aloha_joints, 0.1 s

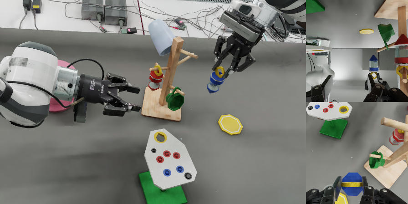R joints 58 7 -31 -116 31 114 -107, 442 -173 272, -22 36 -91, 86 51 -1, 38. L joints -17 6 -9 -144 -104 115 -30, 360 101 231, -5 -97 -24, 100 -5 -3, 64. Camera -116 197 787, 63 -19 -75, -13 -98 14
[-0.297, 0.108, -0.159, -2.522, -1.813, 1.999, -0.522, 0.75, 1.013, 0.116, -0.538, -2.016, 0.541, 1.995, -1.861, 0.44]

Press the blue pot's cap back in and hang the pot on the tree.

[-0.298, 0.110, -0.159, -2.522, -1.813, 1.998, -0.518, 0.75, 0.957, 0.280, -0.542, -1.846, 0.599, 1.947, -1.920, 0.00]
